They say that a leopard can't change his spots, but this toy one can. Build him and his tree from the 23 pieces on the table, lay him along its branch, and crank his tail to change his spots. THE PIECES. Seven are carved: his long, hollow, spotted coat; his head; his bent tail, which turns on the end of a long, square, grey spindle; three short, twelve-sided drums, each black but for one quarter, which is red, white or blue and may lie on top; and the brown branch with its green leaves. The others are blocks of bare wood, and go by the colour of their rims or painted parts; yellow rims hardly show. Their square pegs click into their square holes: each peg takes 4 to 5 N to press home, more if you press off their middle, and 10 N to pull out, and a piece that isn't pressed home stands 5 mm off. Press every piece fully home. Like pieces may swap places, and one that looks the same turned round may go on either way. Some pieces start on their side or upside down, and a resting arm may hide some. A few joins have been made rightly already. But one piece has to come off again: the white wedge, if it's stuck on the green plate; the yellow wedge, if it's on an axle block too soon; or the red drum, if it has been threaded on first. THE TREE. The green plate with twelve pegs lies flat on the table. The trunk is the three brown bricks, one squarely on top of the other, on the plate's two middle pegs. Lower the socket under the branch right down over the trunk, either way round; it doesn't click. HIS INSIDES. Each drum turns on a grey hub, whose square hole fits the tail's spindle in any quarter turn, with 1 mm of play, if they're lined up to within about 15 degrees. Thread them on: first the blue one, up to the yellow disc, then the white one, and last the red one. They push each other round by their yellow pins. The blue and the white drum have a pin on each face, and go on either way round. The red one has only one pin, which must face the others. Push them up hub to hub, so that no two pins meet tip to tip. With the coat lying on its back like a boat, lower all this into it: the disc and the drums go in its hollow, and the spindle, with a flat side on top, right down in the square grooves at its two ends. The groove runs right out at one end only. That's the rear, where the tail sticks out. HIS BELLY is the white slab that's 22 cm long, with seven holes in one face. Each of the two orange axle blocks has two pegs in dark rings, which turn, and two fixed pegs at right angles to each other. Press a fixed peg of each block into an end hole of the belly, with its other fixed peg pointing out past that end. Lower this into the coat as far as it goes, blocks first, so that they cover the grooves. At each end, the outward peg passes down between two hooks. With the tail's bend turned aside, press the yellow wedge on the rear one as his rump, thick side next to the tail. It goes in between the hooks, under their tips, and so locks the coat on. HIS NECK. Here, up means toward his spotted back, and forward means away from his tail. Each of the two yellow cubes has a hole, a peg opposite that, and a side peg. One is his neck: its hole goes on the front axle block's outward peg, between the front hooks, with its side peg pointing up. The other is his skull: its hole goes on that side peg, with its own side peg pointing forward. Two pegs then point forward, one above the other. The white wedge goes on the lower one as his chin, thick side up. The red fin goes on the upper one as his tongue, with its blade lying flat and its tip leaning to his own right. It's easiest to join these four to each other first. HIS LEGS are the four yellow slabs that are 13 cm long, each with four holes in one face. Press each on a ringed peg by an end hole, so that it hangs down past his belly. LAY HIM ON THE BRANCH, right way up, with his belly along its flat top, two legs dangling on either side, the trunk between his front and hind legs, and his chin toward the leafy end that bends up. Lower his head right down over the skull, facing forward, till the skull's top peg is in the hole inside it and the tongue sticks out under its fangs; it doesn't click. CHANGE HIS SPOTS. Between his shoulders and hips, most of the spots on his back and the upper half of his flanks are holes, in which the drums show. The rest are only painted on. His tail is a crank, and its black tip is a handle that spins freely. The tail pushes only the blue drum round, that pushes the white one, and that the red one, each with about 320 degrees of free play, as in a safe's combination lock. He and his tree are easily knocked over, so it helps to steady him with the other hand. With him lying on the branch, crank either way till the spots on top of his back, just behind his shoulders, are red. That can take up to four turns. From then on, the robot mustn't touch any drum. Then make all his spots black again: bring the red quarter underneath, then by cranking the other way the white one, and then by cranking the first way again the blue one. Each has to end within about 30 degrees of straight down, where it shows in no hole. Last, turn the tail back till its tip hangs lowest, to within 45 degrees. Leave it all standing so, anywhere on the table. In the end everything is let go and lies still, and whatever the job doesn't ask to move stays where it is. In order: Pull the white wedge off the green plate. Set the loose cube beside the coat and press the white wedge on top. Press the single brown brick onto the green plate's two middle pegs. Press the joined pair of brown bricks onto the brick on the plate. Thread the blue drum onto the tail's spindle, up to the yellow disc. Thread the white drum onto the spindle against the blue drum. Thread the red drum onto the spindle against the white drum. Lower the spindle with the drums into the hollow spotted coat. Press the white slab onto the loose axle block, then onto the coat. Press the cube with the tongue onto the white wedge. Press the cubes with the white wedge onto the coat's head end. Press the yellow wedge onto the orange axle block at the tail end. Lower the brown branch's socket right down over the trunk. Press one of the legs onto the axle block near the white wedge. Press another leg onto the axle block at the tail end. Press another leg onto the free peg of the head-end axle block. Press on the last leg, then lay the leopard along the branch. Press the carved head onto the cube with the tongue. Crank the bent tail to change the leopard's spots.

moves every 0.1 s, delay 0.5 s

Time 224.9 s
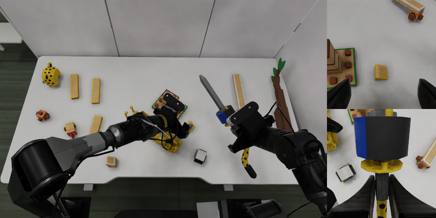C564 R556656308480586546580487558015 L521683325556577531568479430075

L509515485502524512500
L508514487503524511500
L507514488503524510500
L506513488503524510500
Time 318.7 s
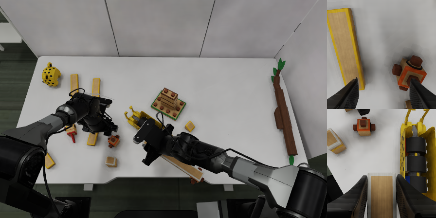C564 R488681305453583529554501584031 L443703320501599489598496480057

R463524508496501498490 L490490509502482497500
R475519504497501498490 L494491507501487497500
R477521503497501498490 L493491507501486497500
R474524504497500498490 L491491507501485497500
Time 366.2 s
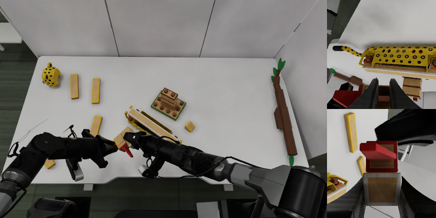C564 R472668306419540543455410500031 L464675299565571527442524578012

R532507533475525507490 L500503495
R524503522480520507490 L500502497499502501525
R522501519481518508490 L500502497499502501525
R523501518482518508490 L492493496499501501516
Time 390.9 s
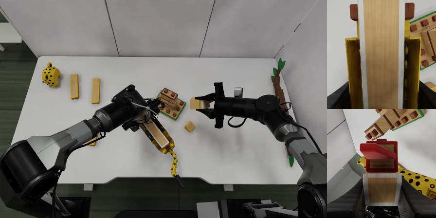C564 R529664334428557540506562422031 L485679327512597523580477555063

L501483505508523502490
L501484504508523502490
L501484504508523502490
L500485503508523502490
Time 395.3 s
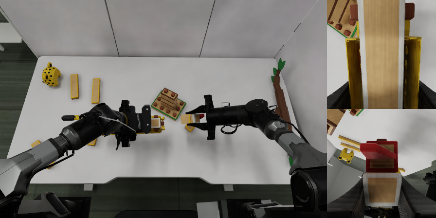C564 R522673323420557519505538408031 L477678320515595527504527404063

R499501498 L503488506503500497490
R499500498 L503488506503499496490
R499500498 L503488506503499496490
R499501498 L503488506503500497490
R499500498 L503488505504500497490
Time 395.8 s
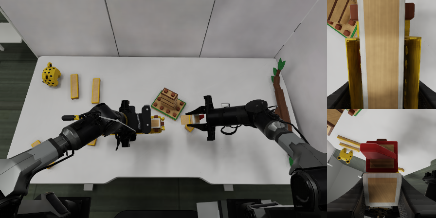C564 R522674323420557518506537407031 L477678320515595527504527404063

R499500498 L503488506504500497490
R499501498 L503488506503500497490
R499500498 L503488506503499496490
L503488506503499496490
L503488506503500497490
L503488506504500497490
L503488506504500497490
L503488506503500497490
L503488506503499496490
L503488506503499496490
L503488506504500497490
L503488506504500497490
R496500496496501504490 L503488506503500497490
R491500491492502508490 L502488506503499496490
R486500492493501507490 L503488506503499496490
R483501495495501504490 L503488506504500497490
R482502499 L503488505504500497490
R484503501 L503488506503500497490
R490504504 L503488506503499496490
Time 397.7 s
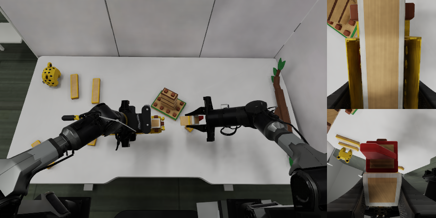C564 R521674322419556517504535406031 L477678320515595527504527404063

R492503505 L503488506503500496490
R493503505 L503488506504500497490
R493502506 L503488505504500497490
R493502506 L503488506504500497490
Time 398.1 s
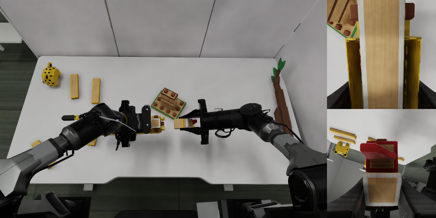C564 R515673319415552514503530405031 L477678320515595527504527404063

R492501506 L502488506503499496490
R495501507 L503488506503499496490
R496501507 L503488506503500497490
R497501507 L503488505504500497490
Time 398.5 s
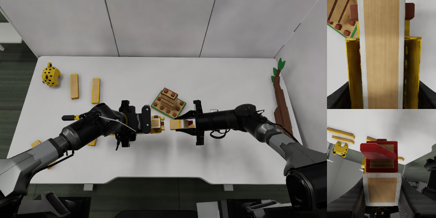C564 R512674318416552514502529404031 L477678320515595527504527404063

R498501507 L503488506504500497490
R499500507 L503488506503500496490
R500500507 L503488506503499496490
R501500507 L503488506503500497490
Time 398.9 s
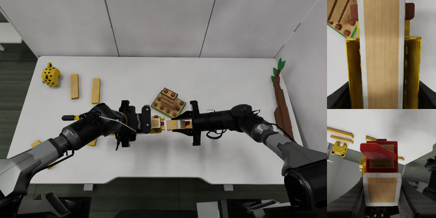C564 R509674318416552513503529404031 L477678320515595527504527404063

R501500506 L503488505504500497490
R501501506 L503488505504500497490
R501501506 L503488506503500497490
R501501506 L502488506503499496490
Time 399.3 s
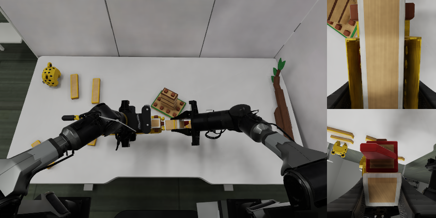C564 R508674318416552514502529404031 L477678320515595527504527404063

R501501506 L503488506503499496490
R501501506 L503488506504500497490
R501500506 L503488505504500497490
R500500504 L503488506503500497490
L503488506503499496490
L503488506503499496490
L503488506504500497490
L503488506504500497490
L503488506504500497490
L503488506503499496490
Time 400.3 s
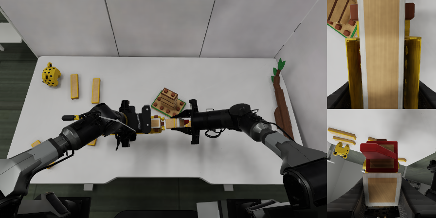C564 R509674320416552515501530405031 L477678320515595527504527404063

L503488506503499496490
L502488506503499497490
L503488506504500497490
L503488506504500497490
L503488506503499496490
L502488506503499496490
L503488506503499496490
L503488506504500497490
R499501500 L503488505504500497490
L503488506503500497490
R498501499 L503488506503499496490
R498500500 L503488506503499496490
R498500500 L503488506504500497490
R498500500 L503488506504500497490
R498500500 L503488506503500497490
R498500500 L502488506503499496490
R498500500 L503488506503499496490
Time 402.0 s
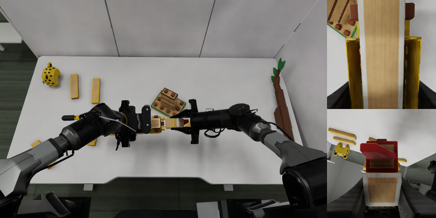C564 R508675320416553515501530405031 L477678320515595527504527404063

R498500500 L503488506504500497490
R497500500 L503488505504500497490
R497500500 L503488506504500497490
R498500500 L503488506503499496490
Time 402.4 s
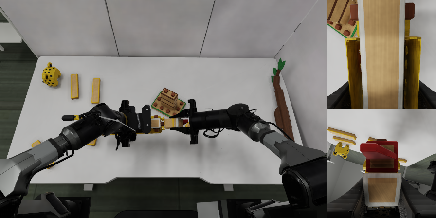C564 R508675320416553515502530405031 L477678320515595527504527404063

R498501500 L503488506503499496490
L503488506503500496490
L503488506504500497490
L503488505504500497490
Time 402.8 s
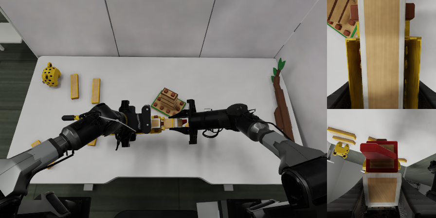C564 R507675320416553515502530405031 L477678320515595527504527404063

L503488505504500496490
L503488506503499496490
L503488506503499496490
L503488506504500497490
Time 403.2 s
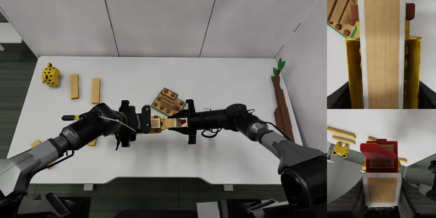C564 R506675320416552515502530405031 L477678320515595527504527404063

L503487506504500497490
L503487506504500497490
L503488506503499496490
L503488506503499496490
L503488506503500496490
L503488506504500497490
L504488506504500497490
L503488506504500497490
L503488506503499496490
L503488506503499496490
L503488506503500496490
L503487506504500497490
L504488506504500497490
L504488506504500497490
L503488506503499496490
L503488506503499496490
L503488506503499496490
L503488506504500497490
L503488506504500497490
R497499498500499501490 L508484507504500495490
R495499497 L512481508505500493490
R492498496500498501490 L516479509506501492490
R491497495500497502490 L519476510507501490490
R490496494499497502490 L522474510507501489490
R488495493499497503490 L524472511508501488490
R488495492499496503490 L527471512508501487490
R488494491499496503490 L529471512509502487490
R489494492499496503490 L528471512509502487490
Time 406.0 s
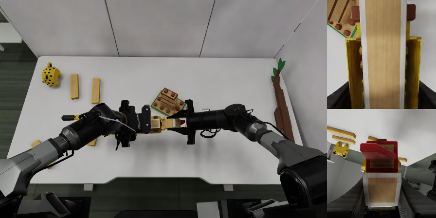C564 R505675320416552515501530405031 L477678320515595527504527404063

R489494492499496503490 L528471512509501487490
R489494492499496503490 L528471512509501487490
R490494491499496503490 L528471512509501487490
R493496494499497502490 L521475510507501490490
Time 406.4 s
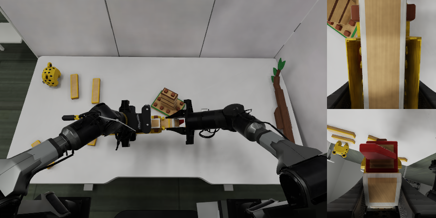C564 R504675320416552515502530405031 L477678320515595527504527404063

R495497495499498502490 L515479509506501492490
R496498497 L510482508506500494490
R496498496500498501490 L511481508506500493490
R498499498 L508484507505500495490
R500500499500499500490 L505486506504500496490
R500500499 L503487506504500497490
R502501500500500500490 L501489505503500497490
L501489505503500498490
R502501500 L499491504
R502502500500500499490 L497493504502499499490
R503502501 L496494503502499500490
R503502501 L498493503
R503502501 L498493503
R503501501 L498492503
R503501500 L498492503
R503501500 L498492503
R503501500 L498492503
R503501500 L498492503
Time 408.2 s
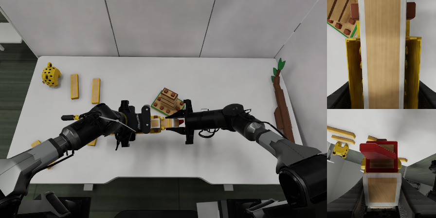C564 R504675320416552515502530405031 L477678320514595527504527404063

R503501501 L499493503
R503501501 L499494503
R502501501 L500494502
R503502501 L500494502
R503502500 L500494502
R503502500 L500495502
R503502501 L500495502
R503502501 L500495503
R503502501 L500495503
R503502501 L500495503
R503502501 L500495503
R503502501 L500495503
R503502501 L500496502
R502502501 L500496502
R502502501 L500496502
R503502501 L501497502
R503503501 L501497502
R503503501 L501497502
R501500499500500500490 L501497502
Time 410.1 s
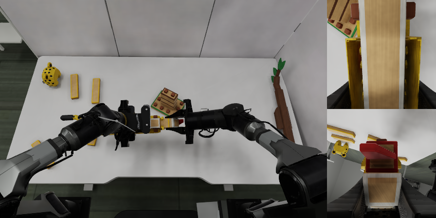C564 R504675320416552515502530405031 L476677320514595527504527404063

R499497497500499501490 L501497502
R499497497 L501497502
R499498497 L501498502
R499499497500499500522 L501498502
R499499497500499500522 L501499502
R499499497500499500518 L501499502
R498498496 L503501500
R498498496 L504502499
R498498497 L504503499
R498498496 L504503499
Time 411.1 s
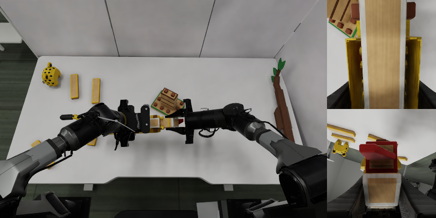C564 R504674320416552515502531405042 L476677320514595528504528404063

R511493496500500500500 L504503499
R525488497 L505502499
R535492496502499495500 L505503498
R537500493504497490500 L504502499
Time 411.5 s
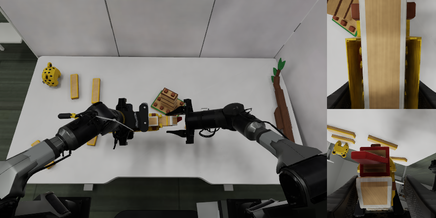C564 R504675320416552515502530405052 L475676321513595529505529404063

R533514494506495485500 L501501502499497497490
R530523496508495482500 L498500506499492496490
R529527500510495480500 L494499510500486494490
R530527504512495479500 L491497514500481491490
R531524506513494479500 L489495517501479490490
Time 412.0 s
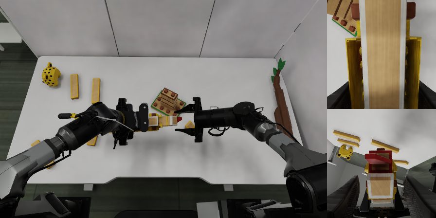C564 R513673321419556518501532405052 L475676321513595529505529404063

R531522507513493479500 L488496518501478490490
R531520508514492480500 L488497518500478491490
R530518509514492480500 L489496518500477491490
R530514510515492480500 L489495519501477491490
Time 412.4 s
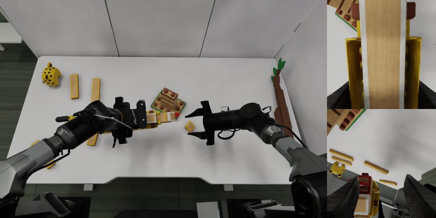C564 R523679320429568518511537408052 L473676323513595529511528405063

R529512511515491480500 L489495520501477490490
R528509512515490481500 L489496520501478490490
R527507513514489481500 L488496520501478491490
R525505513514488481500 L488496520501478491490
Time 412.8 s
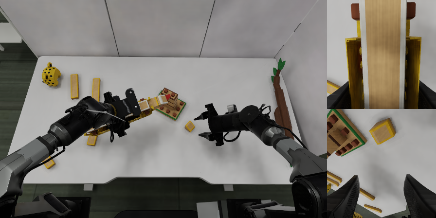C564 R535689322447581524528544414052 L468674329513593534540526412063

R525504513515488481500 L488497521501478491490
R523504513514487482505 L488498520501478491490
R521503514514486482505 L488498520501478491490
R518501514514485483500 L488498520501478491490
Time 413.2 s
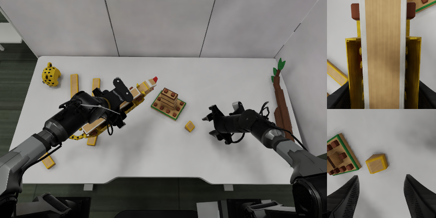C564 R545694326463587532545547424052 L462671334511592538563522426063

R516502514514485483500 L488498520501478491490
R513502513513484483500 L487498520501477491490
R511502513512483483500 L487499520501477491490
R507502512512482484500 L486499519500478491490
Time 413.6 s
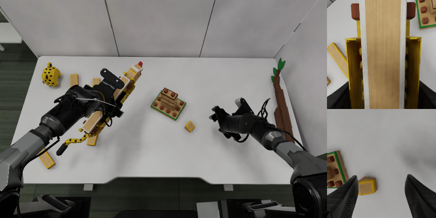C564 R553696330476588541563546438055 L456669340509591541582517445063

R505502511512482484500 L486499518500478491490
R501502510512481485500 L485499518501478491490
R499501510511480486500 L485499518501478491490
R495501508511479487500 L485499518501478491490
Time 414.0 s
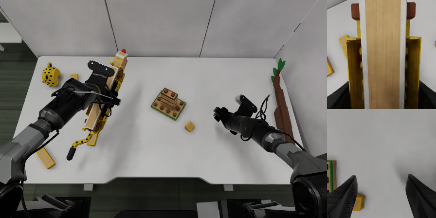C564 R559696334485585551579541455056 L451667347506589545594510468063

R492502507510479488500 L485499519501478491490
R488503505510478489500 L486499518500478492490
R486504503509478490500 L487499518500479492490
R483504500509477491500 L490500515500483493490
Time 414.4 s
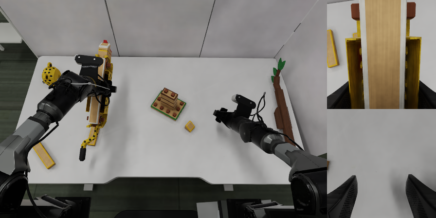C564 R562697337488581558591533473056 L446666352502588547599503490063

R480505498509477492500 L492501512500486494490
R477506494508476493500 L496503508500492497490
R476506492508475494500 L500504505500496498490
R474507489507475495500 L502504503
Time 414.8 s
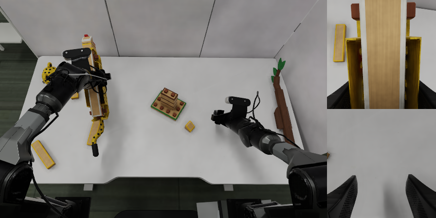C564 R560697340485575564598520500056 L440664358497588548598493519063

R472507486507474496500 L502504503
R471507483506474497500 L503504503
R471506481506475498500 L503504503
R478504485504482499500 L503504503
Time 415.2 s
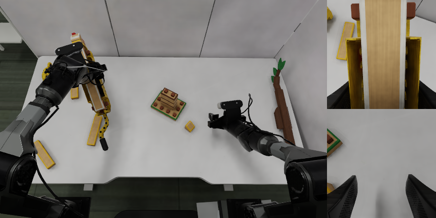C564 R555699339475571565596511525056 L436663361494588547594488533063

R482503486503485500500 L503504503
R484503486502487500500 L503504503
R485503486502487500500 L503503502
R486503487502488500500 L502502502
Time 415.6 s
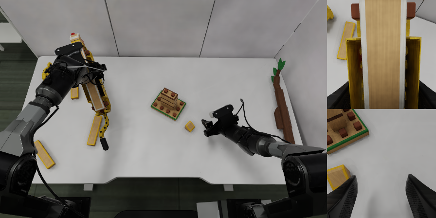C564 R548701336462569562588505548056 L436663361494588547593488534063

R489503490502491500500 L502500502
R491502491501493500500 L502500502
R491502491501493501500 L502500501
R491502491501493501500 L501500501
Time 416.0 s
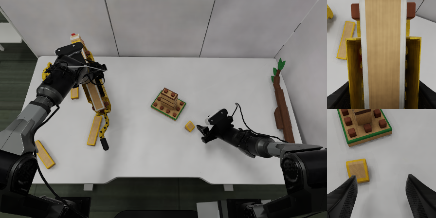C564 R541702331451567556577503564056 L436664361494588547593488534063

R491502491501493501500
R492502492501494501500
R494502494501495500500 L502499501
R496501495500497500500 L502499501
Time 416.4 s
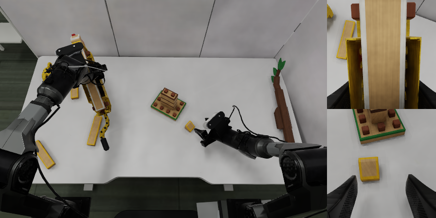C564 R539702329446566553571502570056 L436664361494588546593488534063

R497501496
R497501497
R497501498
R497501498
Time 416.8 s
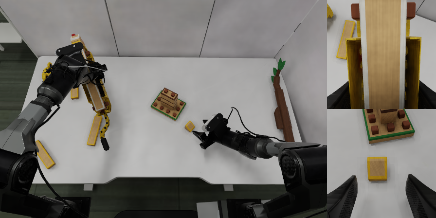C564 R537703327443565550567502574056 L436664361494588547593488534063

R497500498
R497500498
R497501498
R497501498
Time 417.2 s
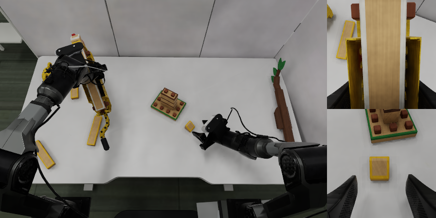C564 R536703326442565549566502575056 L436664361494588547593488534063

R498500498
R498500498
R497501498
R498500498
R498500498
R498500498
R498501498
R498500498
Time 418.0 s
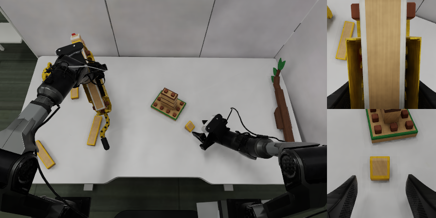C564 R536703326442565549566502575056 L436664362494588547593488534063

R498500498
R498501498
R498500498
R498500498
R498500498
R498500498
R498501498
R492506503501499501500
R486511508
R483513511
R482510513503499501500
R484507511503499502500
R488504509
R490503508
R490503507
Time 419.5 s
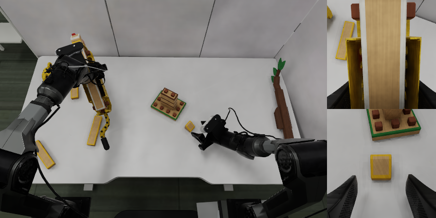C564 R535706327442566548566503575056 L436664362494588547593488534063

R490503507
R490503507
R490503507
R490502506
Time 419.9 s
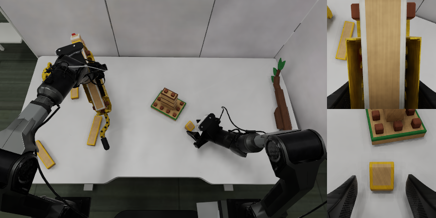C564 R531709330441565549566503575056 L436664362494588547593488534063

R492500504
R494499503
R495498502
R495498502
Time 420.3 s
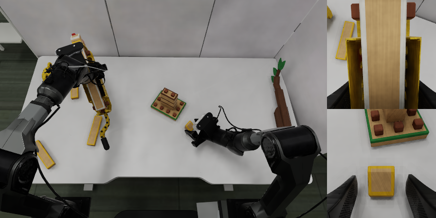C564 R530711331441565549566503575056 L436664362494588547593488534063

R495498502
R495498502
R495498502
R495497502
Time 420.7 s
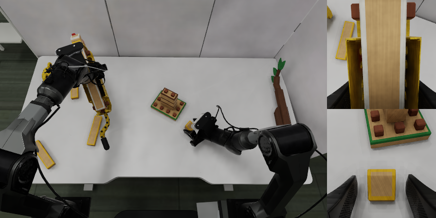C564 R529712332441565549566503575056 L436664362494588547593488534063

R497498502
R498499501
hold
hold
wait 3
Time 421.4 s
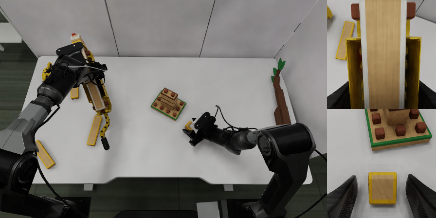C564 R528712333441564549565502576056 L436664362494588547593488534063

hold
hold
hold
R500500501
hold
R500499501499500499500
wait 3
R501500499499501499460
R501500499499500499460
R501499500500500500460
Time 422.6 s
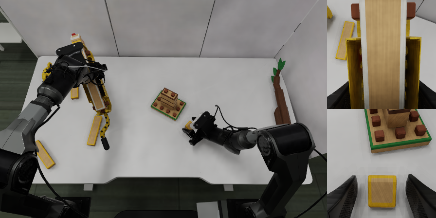C564 R527711333441563550565502576056 L436664362494588547593488534063

R501498501500500500471
R500498500500500500471
R500498500500500500471
hold
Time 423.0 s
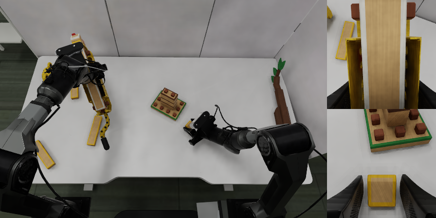C564 R528712333441564549565502576036 L436664362494588547593488534063

hold
hold
hold
hold
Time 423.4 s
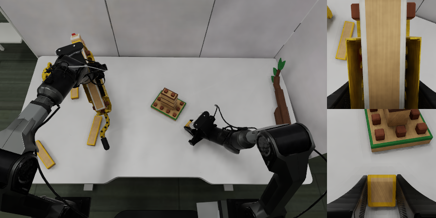C564 R527712333441565549565502576030 L436664362494588547593488534063

hold
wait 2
R500487500
R500474500
R495469501503496496490
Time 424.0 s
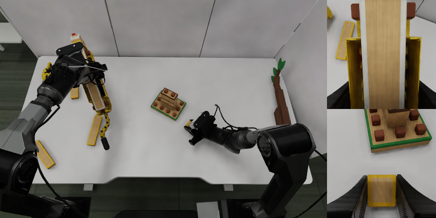C564 R527711333441565549565502576030 L436664362494588547593488534063

R490472503506492492490
R486481504509488488490
R484487504511486486490
R483490505512485486490
R483491505513485485490
R482491506514485485490
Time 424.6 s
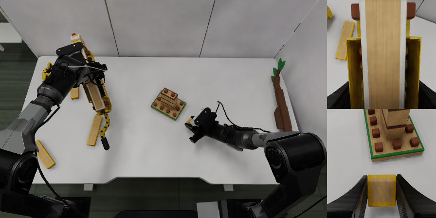C564 R527703334442565549564499577030 L436664362494588547593488534063

R483490505514485484490
R482490505514485484490
R482490505514485484490
R482491505514485484490
